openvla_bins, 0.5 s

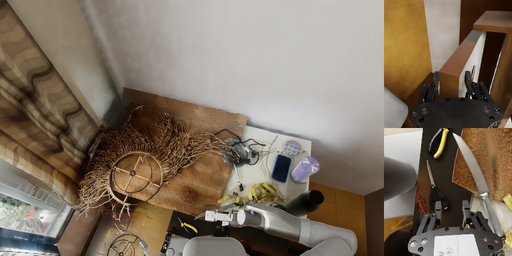R 136 460 1180, -38 39 84, 11 -88 46, 33. L -117 576 1349, 27 -56 79, 11 -79 -60, 39. Camera 1311, -1 -49 -87

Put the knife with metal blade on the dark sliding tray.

152 99 144 123 126 79 119 128 128 128 128 128 128 0
